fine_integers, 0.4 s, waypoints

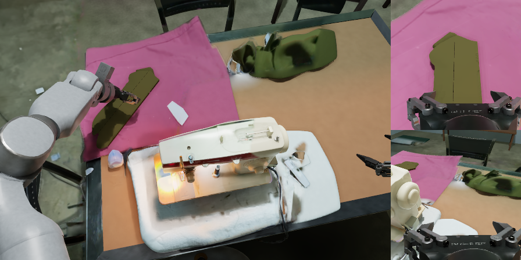R 299 -479 302, 77 26 -58, 35 -94 3, 102. L 763 174 60, 45 -32 -84, -63 -77 -5, 99. Camera 108 33 948, 45 -9 -89, -19 -98 0
29892,-47932,30228,-26357,-4895,-13612,10180,76268,17376,6045,26993,-9917,8334,9853

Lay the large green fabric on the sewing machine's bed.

29892,-47933,30228,-26358,-4895,-13612,10180,78075,18862,5121,25444,-8927,8990,10170
